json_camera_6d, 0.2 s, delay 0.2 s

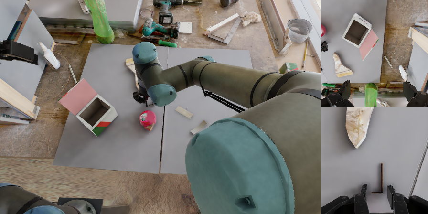R -43 -21 833, 2 46 89, 97 -21 9, 37. L -347 -116 452, 1 -1 100, -100 -4 1, 88. Camera 765, -2 -46 -89
{"right": {"position": [-0.043, -0.021, 0.833], "rotation": [-0.222, -0.866, 0.448, 0.975, -0.205, 0.085], "gripper": 0.037}, "left": {"position": [-0.347, -0.116, 0.452], "rotation": [-0.045, 0.999, 0.007, -0.999, -0.045, 0.012], "gripper": 0.088}}

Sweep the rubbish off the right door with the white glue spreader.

{"right": {"position": [-0.047, -0.051, 0.787], "rotation": [-0.220, -0.886, 0.409, 0.976, -0.202, 0.088], "gripper": 0.038}, "left": {"position": [-0.347, -0.116, 0.452], "rotation": [-0.045, 0.999, 0.007, -0.999, -0.045, 0.012], "gripper": 0.088}}
